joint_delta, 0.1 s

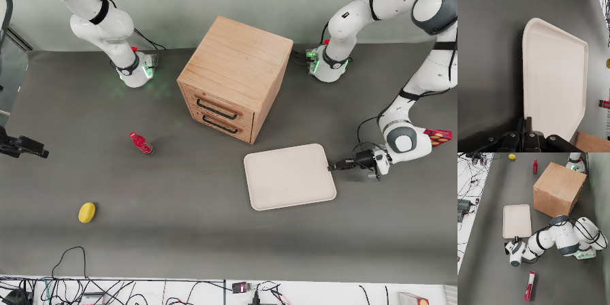R joints 37 38 -25 -120 -55 130 54, 549 -60 32, 11 -81 -57, 8 -57 82, 5. Camera 834 -478 1046, -34 -4 -94, -1 100 -4

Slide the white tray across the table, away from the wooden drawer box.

R516500521514537463501495
